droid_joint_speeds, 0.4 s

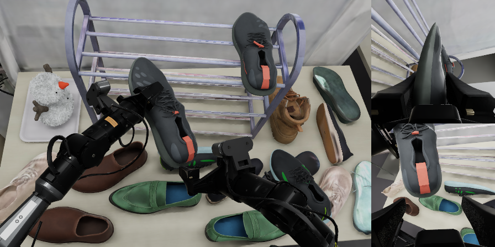R joints 46 62 -79 -7 66 35, 208 -102 386, 56 46 -69, 30 -89 -34, 99. L joints -34 88 -79 -26 13 -42, 385 10 414, 75 -62 -24, -4 -40 91, 46. Camera -3 6 1046, 43 -10 -90, -5 -99 9

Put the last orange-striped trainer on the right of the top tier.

[-0.01, 0.00, -0.01, 0.01, 0.00, -0.01, 0.00, -0.09, 0.00, 0.18, -0.37, 0.06, 0.29, 1.00]
